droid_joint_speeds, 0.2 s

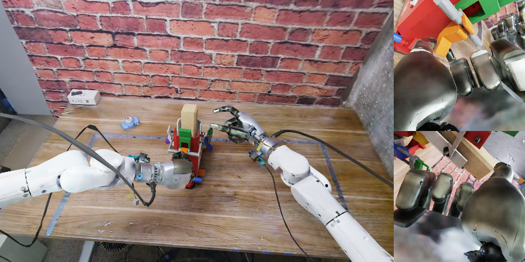R joints -34 -45 -34 -97 38 -2 7, 634 -45 280, 11 99 0, -98 10 19, 70, tips -9 -121 249, -6 -204 250, 12 -136 156, 36 -137 150, 50 -146 133. L joints -9 72 87 -128 102 -19 7, 516 55 179, 85 -7 -52, -7 -100 1, 19, tips -39 156 226, -39 187 225, -16 150 130, 6 152 125, 21 163 111. Camera 35 -25 880, 68 4 -74, 7 -100 0

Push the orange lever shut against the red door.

[0.00, 0.00, 0.00, 0.00, 0.00, 0.00, 0.00, 0.25, 0.000, 0.000, 0.000, 0.000, 0.000, 0.000, 0.000, 0.000, 0.000, 0.000, 0.000, 0.000, 0.000, 0.000, 0.000, -0.40, -0.16, -0.14, 0.21, -0.83, -0.71, 0.06, 0.86, 0.000, 0.000, 0.000, 0.000, 0.000, 0.000, 0.000, 0.000, 0.000, 0.000, 0.000, 0.000, 0.000, 0.000, 0.000]
